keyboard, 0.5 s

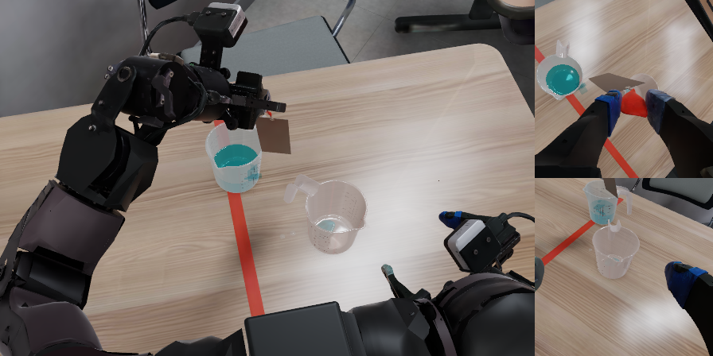R 181 751 389, -59 32 74, 75 -10 65, 94. L -13 645 527, 51 70 50, 85 -30 -44, 19. Camera 953, 0 84 54, 100 0 0

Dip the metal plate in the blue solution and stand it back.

L> d45 f3 s45 i2 e4 x6
